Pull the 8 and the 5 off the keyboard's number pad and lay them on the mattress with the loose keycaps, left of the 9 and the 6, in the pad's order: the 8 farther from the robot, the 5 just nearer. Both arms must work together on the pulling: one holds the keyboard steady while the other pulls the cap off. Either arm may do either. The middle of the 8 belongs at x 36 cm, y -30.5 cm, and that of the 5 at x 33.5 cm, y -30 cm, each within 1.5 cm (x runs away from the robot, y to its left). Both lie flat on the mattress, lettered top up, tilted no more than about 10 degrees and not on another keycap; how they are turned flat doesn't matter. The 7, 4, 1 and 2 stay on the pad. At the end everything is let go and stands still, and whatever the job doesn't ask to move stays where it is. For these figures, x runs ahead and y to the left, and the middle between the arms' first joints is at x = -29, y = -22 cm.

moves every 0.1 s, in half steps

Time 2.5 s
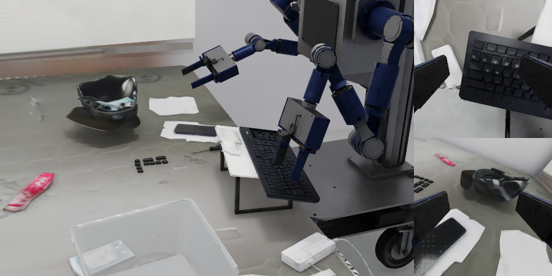C524 R482678793411534469459472587086e612664853 L554678604472595488465501594086e612665618

L494500504500506500500e501500498
L479500516497520501500e500498494
L462498533496540505500e503496486
L449498552493558508500e506494479
L445500569493570508500e505490474
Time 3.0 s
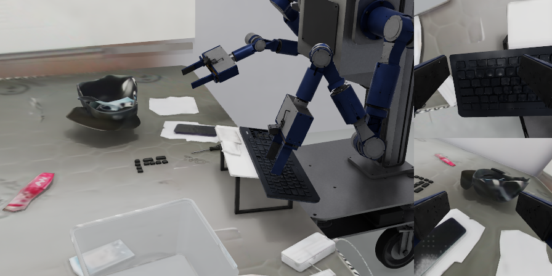C524 R482678793411534469459472587086e612664853 L545677613464593495500505600086e612664614

L446504589495580509500e505488470
L455506605494586511500e505486468
L472510618496588511500e506484466
L488514626500588511500e506484466
L507518626504584508500e505482468
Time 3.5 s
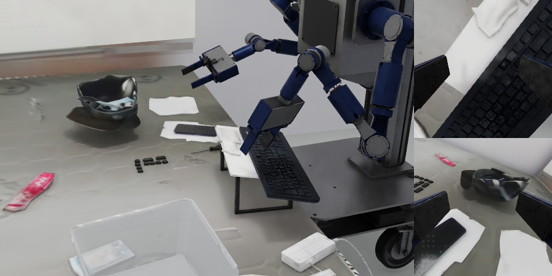C524 R482678793411534469459472587086e612664853 L536679643461589525573514566086e613660605

L525518620505576508500e505482470
L533514608510566508500e506484470
L539512593511556506500e505484474
L538510576511544506500e505488481
L531508554509532503500e505492487
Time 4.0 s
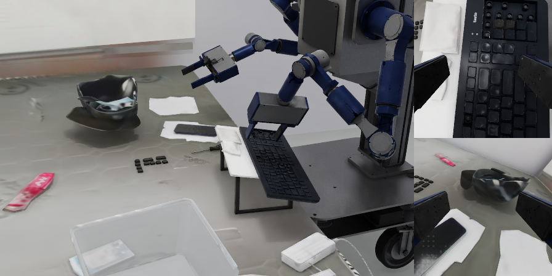C524 R482678793411534469459472587086e612664853 L544682668475583549596518519086e614656598

L521506531504518499500e500494494
L509504512503506499500e499498497
L503502503
L503502503
hold
L504502501
L504502501
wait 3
R499502496e497502497
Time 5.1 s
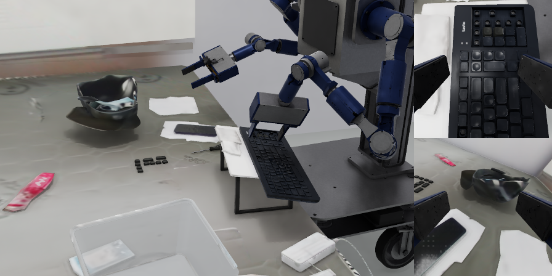C524 R482678793411534469459472587086e612664852 L546682671478583552597517514086e614655597

R496510482495500496500e489510490
R494520464489498490500e478520479
R493528442485494484500e467526467
R494530417482492481500e456532456
R498526389478488479500e446534449
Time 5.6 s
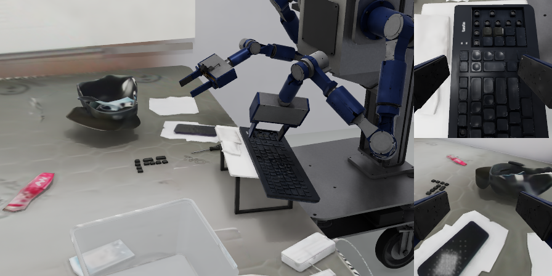C524 R481684776418541460452489587086e604670845 L546682671478583552597517514086e614655597

R504518359477482477500e434534442
R517510336479474475500e424532434
R533494316480468478500e417526429
R552478304484462479500e410518425
R574464301490454481500e403510420
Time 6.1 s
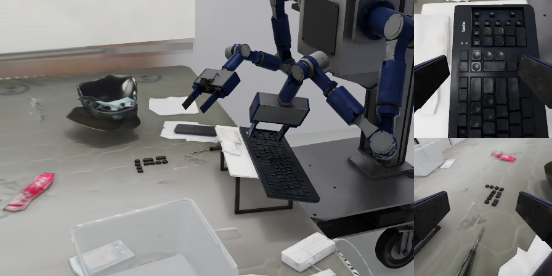C524 R491684729445548431429516568086e582676826 L546683671478583552597517514086e614655597

R596452307496448488500e400498419
R615448325503446492500e399488421
R627452350511446500500e398476423
R631462380517446506500e401466426
R628474410523448513500e409458429
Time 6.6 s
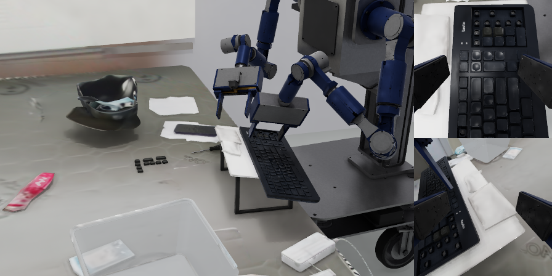C524 R525674688486557419405514526086e556671806 L546683671478583552597517514086e614655597

R614490444527452518500e416450433
R594502468530458524500e424446440
R572512490531466526500e434446446
R549518505529472525500e444448454
R529520513525478524500e454452464
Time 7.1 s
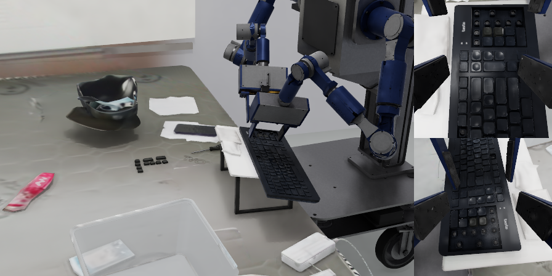C524 R546677683497576435401490493086e538658792 L546683671478583552597517514086e614655597

R514518514522484523500e466460471
R506512513517490517500e477470477
R502506507509494510500e487482489
Re494494498
hold
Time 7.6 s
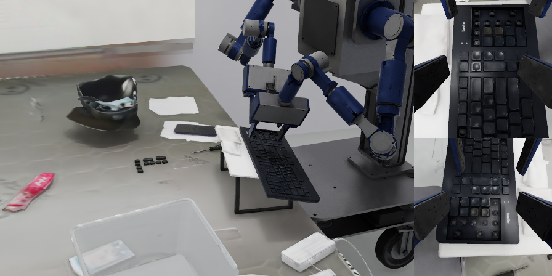C524 R548679685493582443403481485086e533652788 L546683671478583552597517514086e614655597

hold
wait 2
R496508501500502500460 L497504501
R493516502503502499460 L497510501503500497500
R494518500503502499463 L497510501
R494516500503502499475 L497508501503500499500
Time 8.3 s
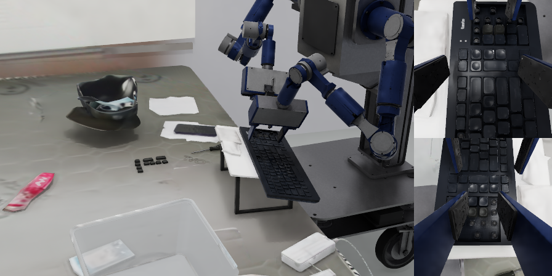C524 R546682685492583444403482486032e534652788 L545684671479582553598516514086e615655598

R496510501503500499491 L500504500
R497508501 L500504500
R497510501 L498506499
R496512501 L497506501503500499500
R496512499 L499506502
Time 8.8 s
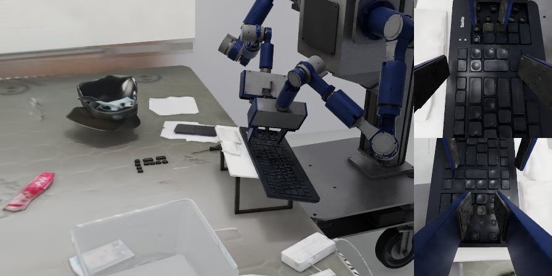C524 R545684685493583445403482486027e534653789 L545686671479581554598515515086e616656598

R498510499 L500506500
R497508501 L498506499
R497508501 L498504499
R500506500 L500502500
R500504500 L499504502
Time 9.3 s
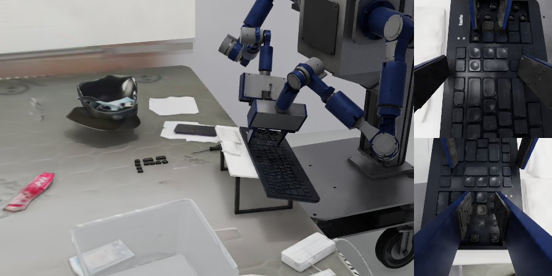C524 R545686685493583445403482486027e534653789 L545687671480581555598515515086e616656598

L499506502
L500506500
R500502500 L500504500
R500504500 L500504500
L501504498
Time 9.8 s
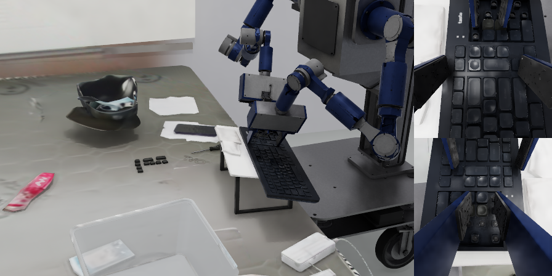C524 R545687685493583445403482486027e534654790 L545688671479581555598515514086e617657598

R500504500 L503504499
R498504499 L502504501
R498504499 L502504501
R500504500 L502504501
R499504502
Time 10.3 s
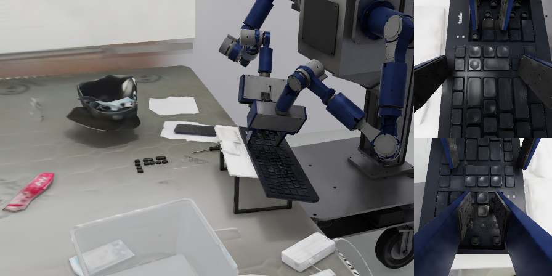C524 R545688685493583445403482486027e534654790 L545688671478581555598516514086e617657598

R499506502
R500506500
hold
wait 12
R499502502
R499504504
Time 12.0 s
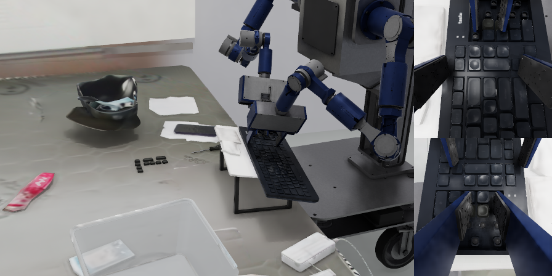C524 R544688685493583445403482486027e534654791 L545688671478581555598516514086e617657598

R499504502502502501473
R499502502502502501473
R499502502500500500486
R500502500500500500486
R499502502500500500486
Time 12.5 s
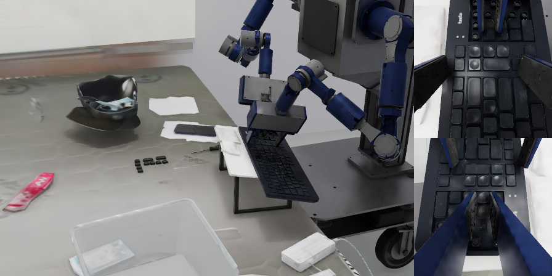C524 R545688685492583444403482487014e534654790 L544688671478581555598516514086e617657598

R500498500
R501494498
R503490497
R503488497
R503488497
R503488499
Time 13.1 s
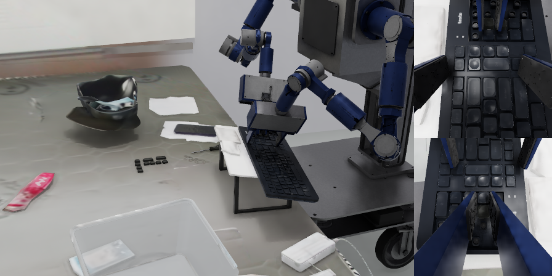C524 R545688685492584446403482486014e534654789 L544688672478581555598517514086e617657598

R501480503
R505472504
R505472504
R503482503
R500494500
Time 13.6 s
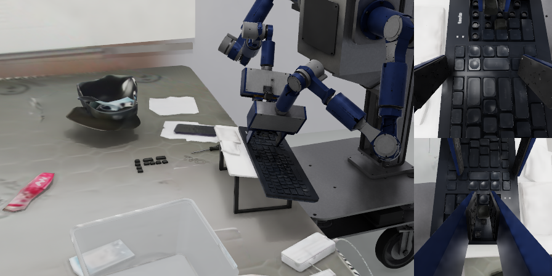C524 R546682686492584446403482486014e533652788 L544688672478581555598517514086e617657598

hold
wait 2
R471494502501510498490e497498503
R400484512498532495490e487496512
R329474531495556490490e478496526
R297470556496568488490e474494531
